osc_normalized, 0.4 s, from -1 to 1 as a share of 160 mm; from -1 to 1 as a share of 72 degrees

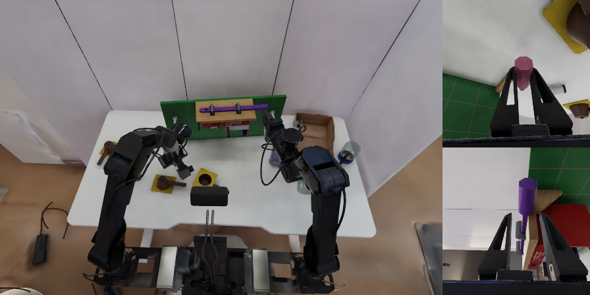R 480 -175 258, 94 35 1, 2 -1 -100, 34. L 390 181 64, 25 11 -96, -58 81 -5, 16. Camera -170 -31 992, 57 2 -82, 3 -100 0

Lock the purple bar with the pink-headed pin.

[0.000, 0.000, 0.000, 0.000, 0.000, 0.000, 0.27, 0.059, -0.186, 0.667, -0.299, -0.155, 0.304, 1.00]
